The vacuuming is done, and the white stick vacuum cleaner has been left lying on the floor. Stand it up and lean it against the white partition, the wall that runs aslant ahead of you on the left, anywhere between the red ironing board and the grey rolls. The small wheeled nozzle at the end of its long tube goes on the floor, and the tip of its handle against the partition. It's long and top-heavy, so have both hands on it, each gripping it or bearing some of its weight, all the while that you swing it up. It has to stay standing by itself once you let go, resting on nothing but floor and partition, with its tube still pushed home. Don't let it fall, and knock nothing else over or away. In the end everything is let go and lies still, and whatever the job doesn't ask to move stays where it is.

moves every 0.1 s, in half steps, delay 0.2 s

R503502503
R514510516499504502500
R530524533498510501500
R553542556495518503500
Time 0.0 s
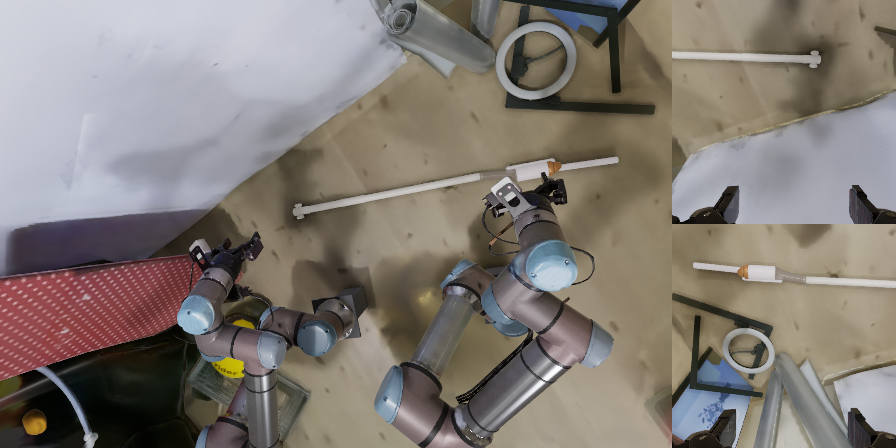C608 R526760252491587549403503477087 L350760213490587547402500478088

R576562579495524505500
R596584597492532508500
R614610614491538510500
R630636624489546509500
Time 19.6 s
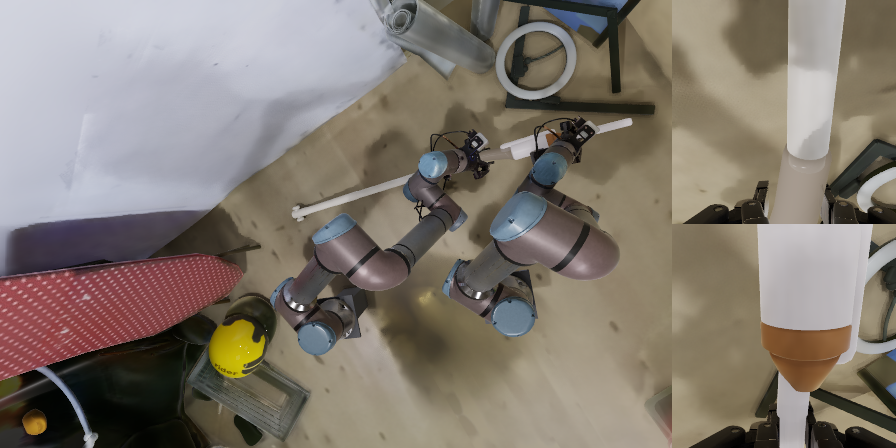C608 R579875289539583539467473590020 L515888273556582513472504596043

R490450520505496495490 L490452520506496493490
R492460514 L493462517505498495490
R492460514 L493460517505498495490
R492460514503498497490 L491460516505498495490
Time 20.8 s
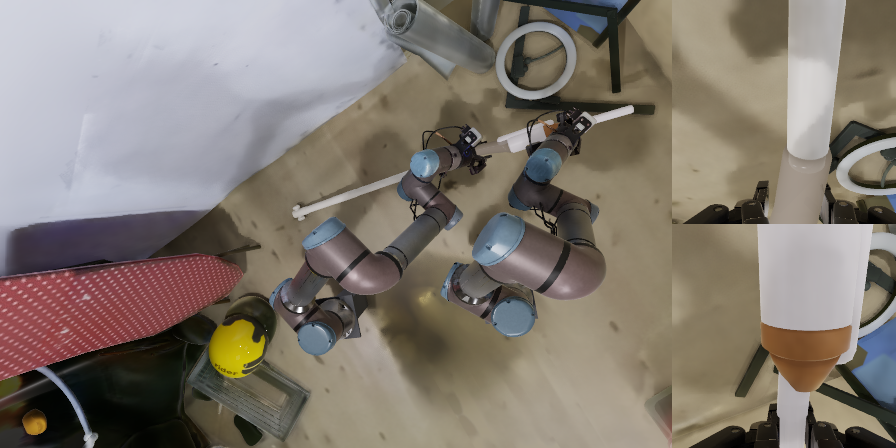C608 R575860295541579545463470588020 L512876278559578519469501595043

R498482506 L495478509
R499488504 L498482508
R501492502 L498484506
R501494502 L498486506
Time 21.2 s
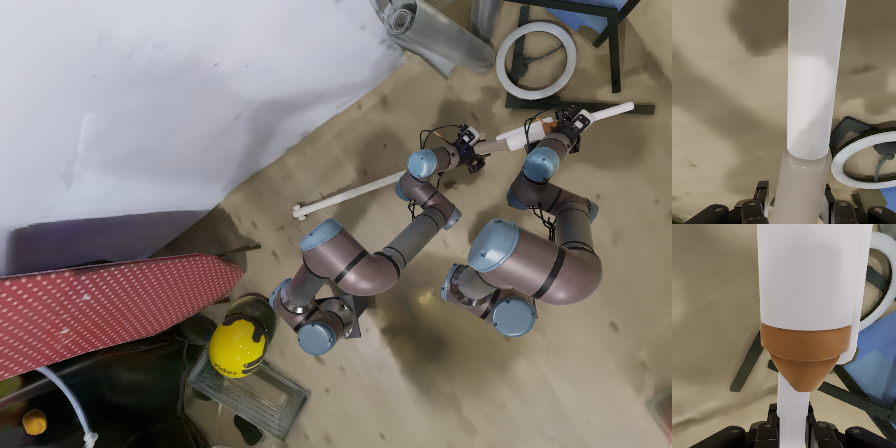C608 R574857296542579546462469587020 L512874278560578520468500595043

R502496501 L498488506
L499490504
L499494504
L499496502
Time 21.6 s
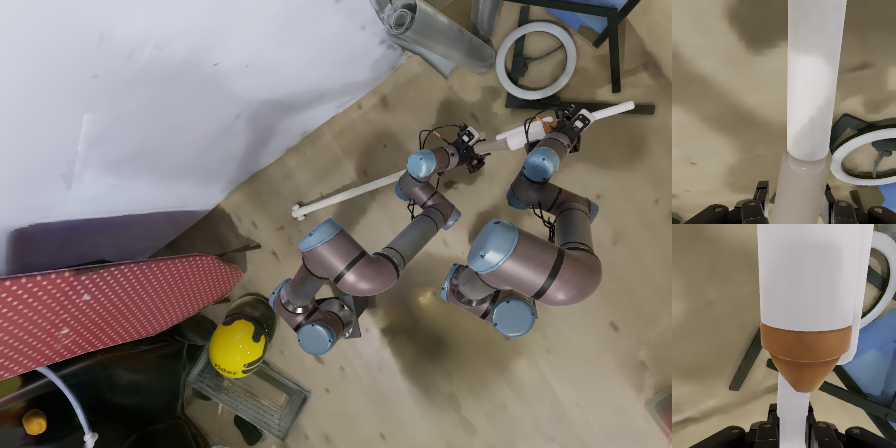C608 R574856296542578546462469587020 L512873279560577521468499595043

hold
hold
hold
hold
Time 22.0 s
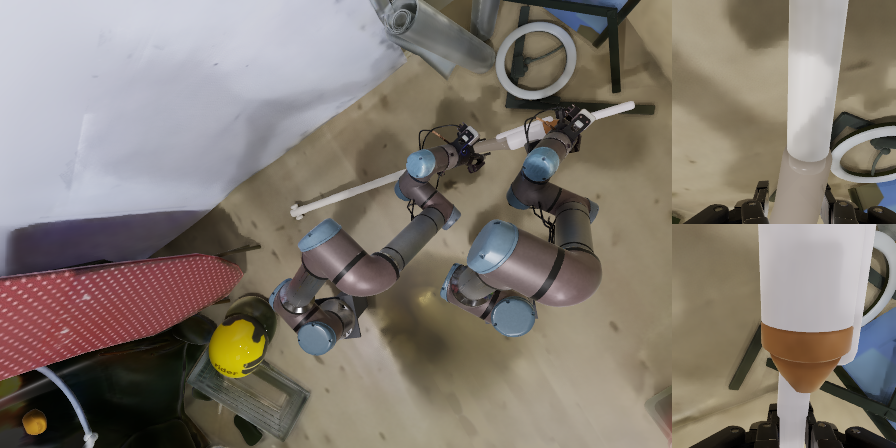C608 R574856296542578546462469587020 L512872279561577521468499595043

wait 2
R497492503 L497494503
R492480506501498498490 L494486507500498500490
R489470509 L491478510502496499490
R486464513503496497490 L489474511
R484462514 L489472511503496497490
R484460514505496497490 L488470513503496497490
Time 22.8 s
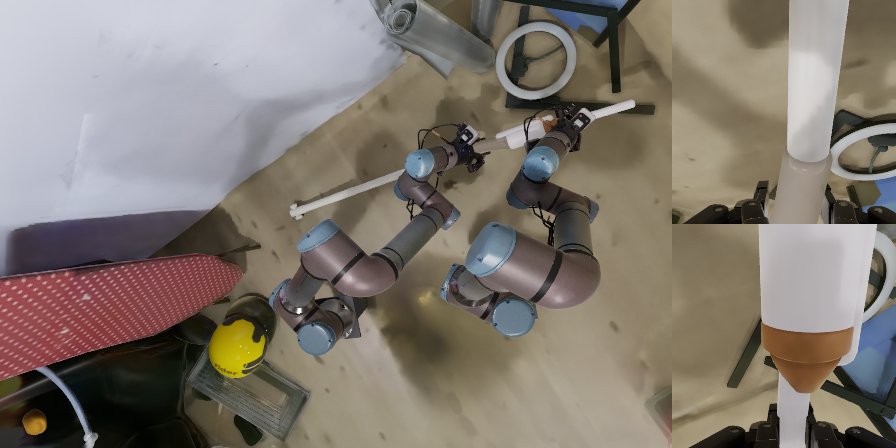C608 R573853297542578547462469587020 L511870280561576522468499595043

R484458514503496497490 L488470513503496497490
R483458516503496497490 L488468513503496497490
R487468511 L491476510
R487468511503498497490 L489476509
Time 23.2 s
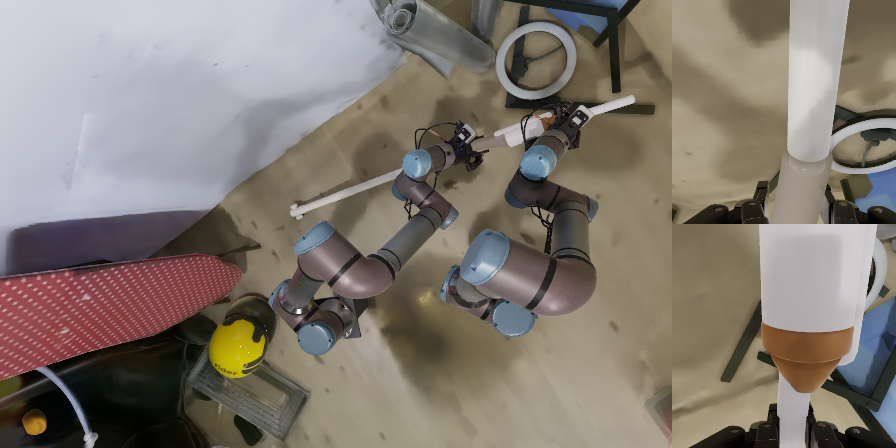C608 R571848299543576549460468586020 L510866281562575524466498594043

R485468510 L489476509502496499490
R484466512503498497490 L489474511503496497490
R482462514503496497490 L487472511505496497490
R482460514503496497490 L486470513505496497490
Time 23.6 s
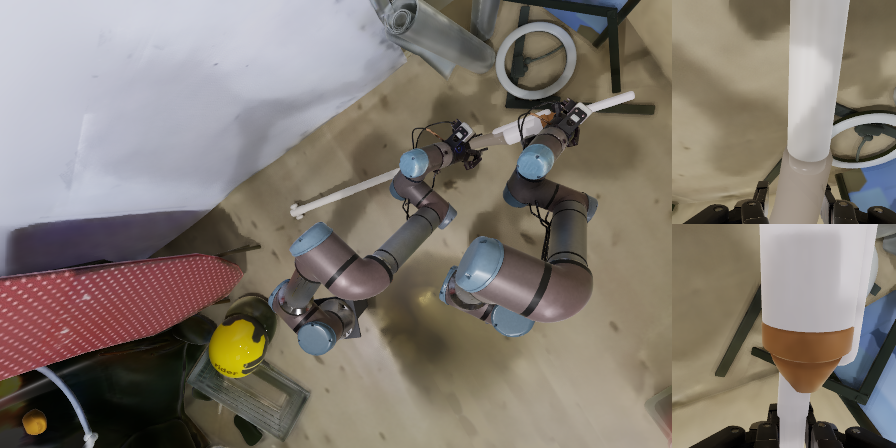C608 R570844301543575550459467585020 L508863282562574525465497594043

R482460514503496497490 L486470513505496497490
R482460514 L486470513503496497490
R482460514503496497490 L486470513
R485470510 L489476509
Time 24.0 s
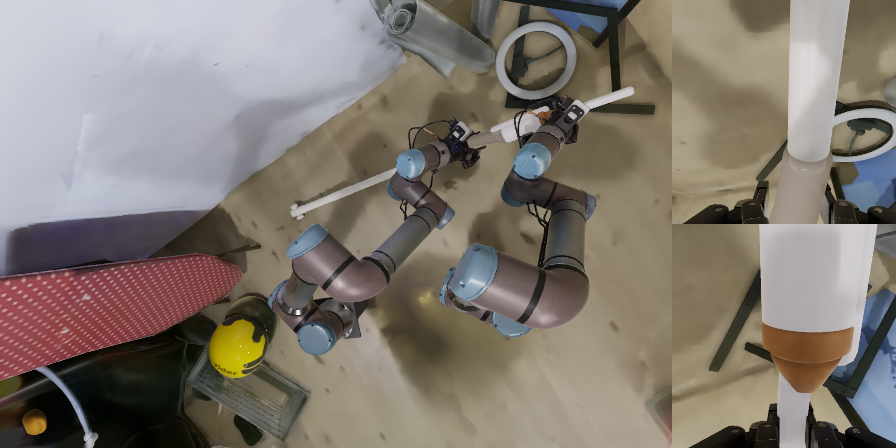C608 R568839302544573552457467584020 L507859284563572528464495593043

R485468510 L489476509503498497490
R483468510503498497490 L487476509
R482466512 L487474509503496497490
R480462513505496497490 L485472508503496497490
